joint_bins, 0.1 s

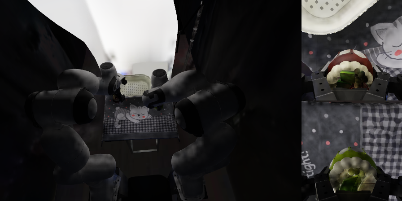R joints 7 1 11 -147 -1 148 63, 424 -112 120, 0 -1 -100, -100 -1 0, 54. L joints 3 10 -12 -135 3 145 -17, 502 165 121, 0 -1 -100, -64 -77 1, 55. Camera -163 -31 1105, 54 -3 -84, -8 -100 -2

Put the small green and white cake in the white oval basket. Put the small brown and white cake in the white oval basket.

128 127 128 128 128 127 128 41 127 134 128 137 130 125 126 45
